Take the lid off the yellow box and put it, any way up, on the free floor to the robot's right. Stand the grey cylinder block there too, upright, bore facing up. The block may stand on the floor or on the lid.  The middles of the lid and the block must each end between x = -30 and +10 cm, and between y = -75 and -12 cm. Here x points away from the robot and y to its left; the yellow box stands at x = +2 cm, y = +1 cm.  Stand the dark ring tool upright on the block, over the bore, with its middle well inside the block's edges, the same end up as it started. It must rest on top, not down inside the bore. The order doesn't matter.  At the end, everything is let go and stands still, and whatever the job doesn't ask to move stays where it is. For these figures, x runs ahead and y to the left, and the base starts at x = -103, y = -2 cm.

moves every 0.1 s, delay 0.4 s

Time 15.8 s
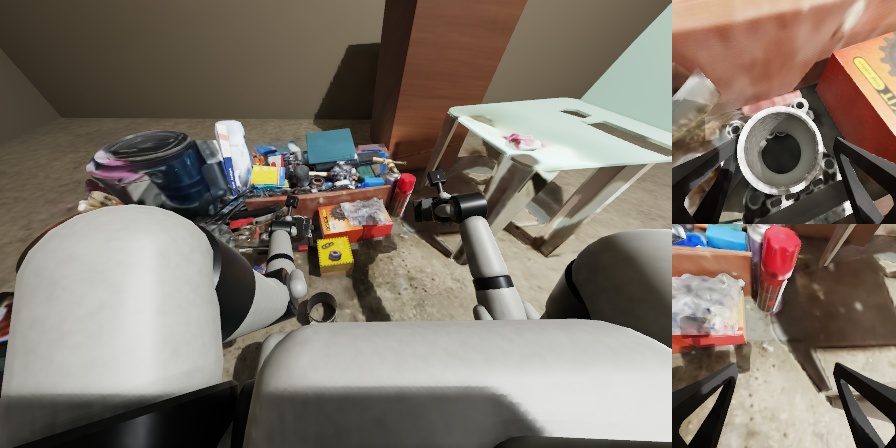C546 R577623386509567573598481506089e577602272 L460663406515566574598499481089e472592293

L498501501
L498501500
L498502500
L498501500
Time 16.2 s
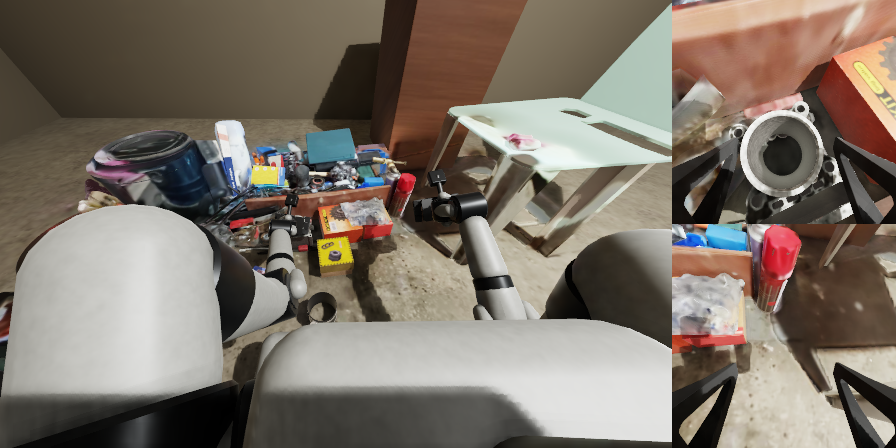C546 R577623386509567573598481506089e577602272 L460662407515566574598499481089e472592293

L498501501
L498502500
L498501500
L497501500
L497500501
L498501501
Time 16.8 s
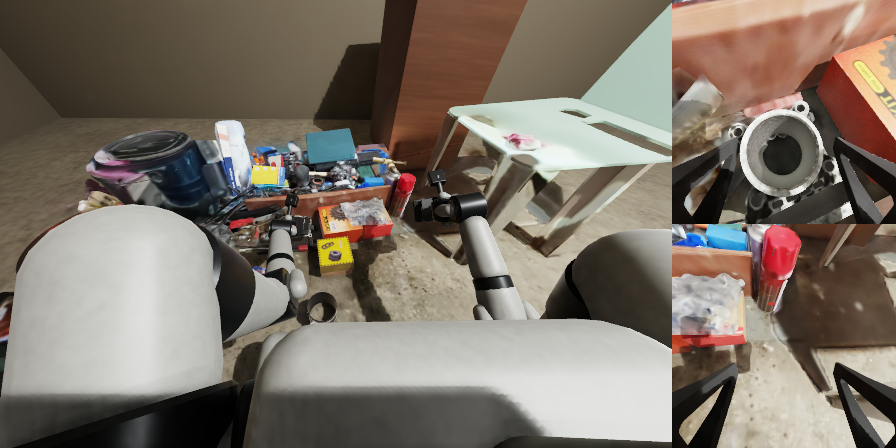C546 R577623386509567573598481506089e577602272 L460662406515566574598499481089e472592293

L498501500
L498502500
L498501501
L498501501
L497502499
L497501500
L497500501
L498500501
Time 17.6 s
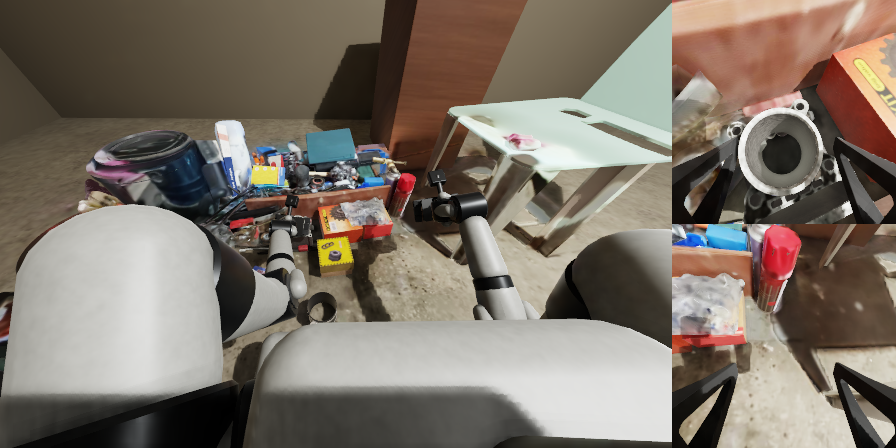C546 R577623386509567573598481506089e577602272 L460663406515566574598499481089e472592293

L497501500
L498501500501499500460
L498500501501499500460
L498500501500500500460
